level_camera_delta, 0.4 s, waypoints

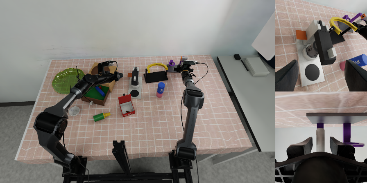R 350 889 836, 8 40 91, -100 0 8, 41. L -121 721 593, 56 55 62, 81 -52 -27, 62. Camera 950, 0 83 55, 100 0 0

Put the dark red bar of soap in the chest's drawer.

R502500492498501500503 L376542495469493523502
